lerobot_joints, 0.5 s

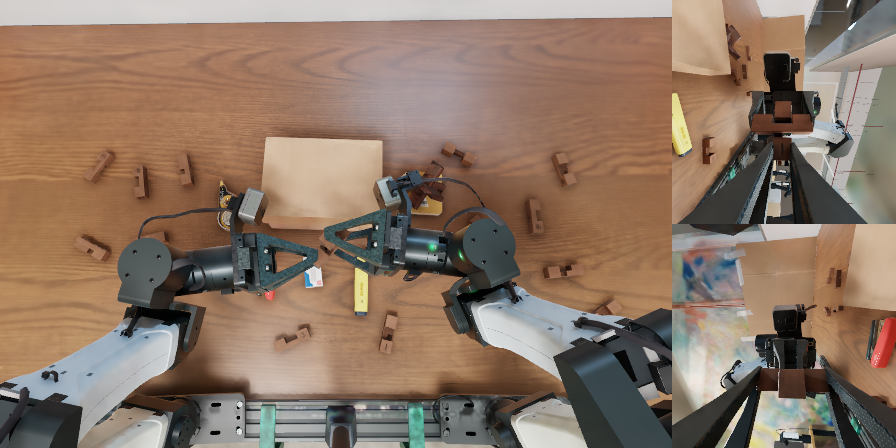R joints 23 99 23 78 -61 94, 253 12 194, 12 99 2, -2 2 -100, 61. L joints -14 88 16 73 72 -92, 229 42 196, 12 -99 -1, 0 -1 100, 17. Camera 145 4 705, 25 1 -97, 0 -100 -1
{"right_j1.pos": 23.1, "right_j2.pos": 98.5, "right_j3.pos": 23.1, "right_j4.pos": 77.6, "right_j5.pos": -60.8, "right_j6.pos": 93.6, "right_grip.pos": 67, "left_j1.pos": -13.6, "left_j2.pos": 88.1, "left_j3.pos": 15.5, "left_j4.pos": 73.1, "left_j5.pos": 71.6, "left_j6.pos": -91.6, "left_grip.pos": 19}

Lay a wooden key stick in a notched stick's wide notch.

{"right_j1.pos": 21.9, "right_j2.pos": 98.7, "right_j3.pos": 23.3, "right_j4.pos": 77.6, "right_j5.pos": -60.8, "right_j6.pos": 93.6, "right_grip.pos": 22, "left_j1.pos": -12.5, "left_j2.pos": 88.7, "left_j3.pos": 15.7, "left_j4.pos": 73.6, "left_j5.pos": 72.2, "left_j6.pos": -91.6, "left_grip.pos": 0}
